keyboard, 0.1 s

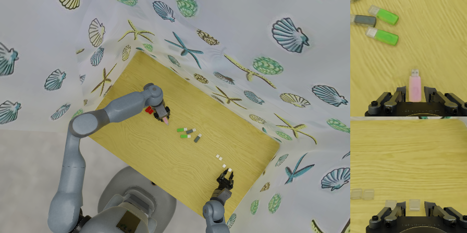R 309 1437 -162, 43 71 56, 79 0 -61, 30. L -60 1439 132, 16 94 -31, -89 0 -46, 29. Camera 1451, 0 99 11, 100 0 0

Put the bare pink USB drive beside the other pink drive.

R> a2 r7 s3 z2 L> a1 r8 w1
